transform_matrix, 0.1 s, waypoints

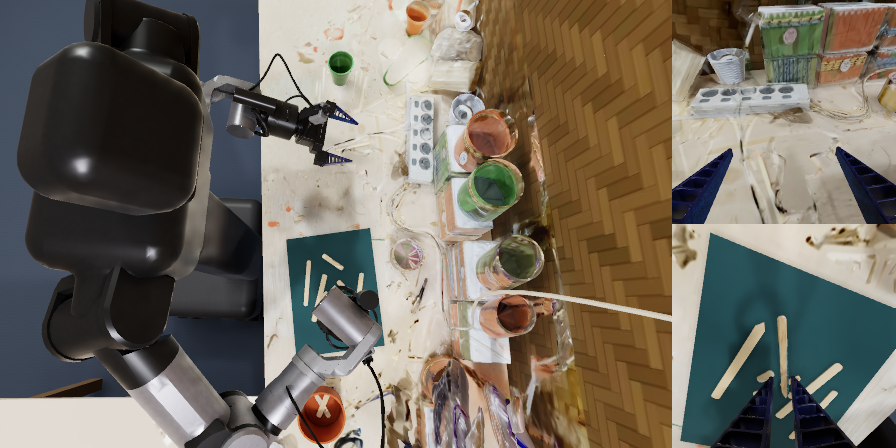R 321 -204 47, 0 0 -100, -86 -51 0, 20. L 334 228 84, 95 -12 -30, -12 -99 3, 103. Camera 309 -190 1102, -1 19 -98, 100 4 0
right matrix: 0.510 -0.860 0.004 0.321 -0.860 -0.510 -0.003 -0.204 0.005 -0.002 -1.000 0.047; gripper: 0.020
left matrix: 0.299 -0.116 0.947 0.334 -0.010 -0.993 -0.119 0.228 0.954 0.026 -0.298 0.084; gripper: 0.103

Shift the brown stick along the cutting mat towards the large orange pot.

right matrix: 0.510 -0.860 -0.003 0.319 -0.860 -0.510 -0.002 -0.206 0.000 0.004 -1.000 0.017; gripper: 0.019
